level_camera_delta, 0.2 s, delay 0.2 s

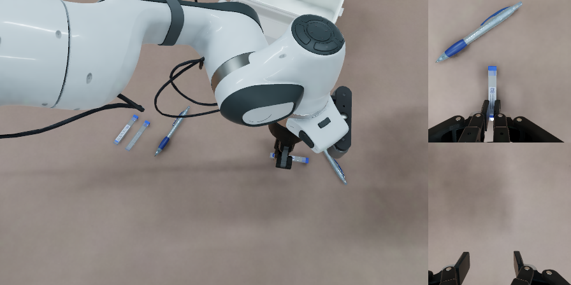R 483 675 438, 0 100 0, -15 0 99, 61. L 139 777 346, 1 100 -3, -16 -3 -99, 10. Camera 799, 1 90 43, 100 -1 0

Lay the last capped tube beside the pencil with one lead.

R501501498500500500499 L501506510504502502499
